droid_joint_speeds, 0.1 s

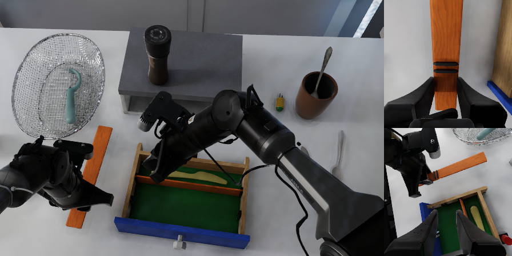R joints 37 113 -94 39 60 -43, 318 69 174, -3 61 -79, 88 -36 -31, 27. L joints -16 94 -48 -4 45 -5, 267 226 53, 4 -3 -100, -16 -99 2, 33. Camera 5 7 861, 49 -1 -87, 2 -100 3

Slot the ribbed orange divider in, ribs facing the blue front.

[0.00, 0.00, 0.00, 0.00, 0.00, 0.00, 0.74, 0.03, -0.12, 0.23, -0.07, -0.32, 0.75, 1.00]
